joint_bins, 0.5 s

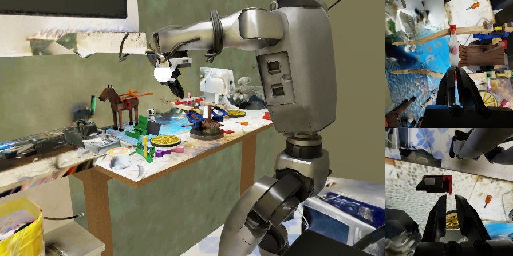R joints -87 -95 108 -15 -65 -49 11, 168 -255 64, 0 4 -100, -19 98 4, 14. L joints -87 45 -75 30 -30 13 -72, 319 47 114, -15 -50 -86, -97 25 2, 4. Camera -363 749 302, 64 -71 -29, -74 -67 0

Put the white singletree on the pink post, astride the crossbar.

128 128 128 128 128 128 128 47 128 131 127 119 129 132 133 0
